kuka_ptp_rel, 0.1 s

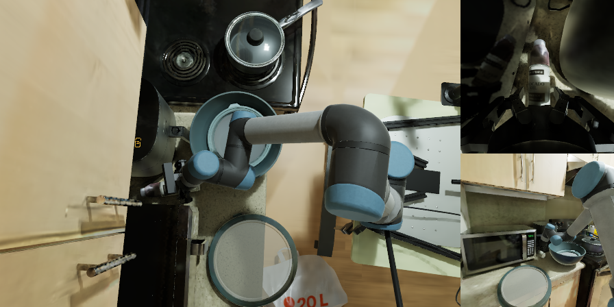R joints -184 -62 111 -159 -78 -18, 647 138 36, 35 18 -92, 29 -95 -7, 68. Camera 459 216 1325, 2 -16 -99, -99 -11 0

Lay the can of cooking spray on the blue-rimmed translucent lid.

PTP_REL {A1 0.00, A2 0.16, A3 -0.04, A4 -0.10, A5 0.00, A6 0.00}
GRIP(68.7)
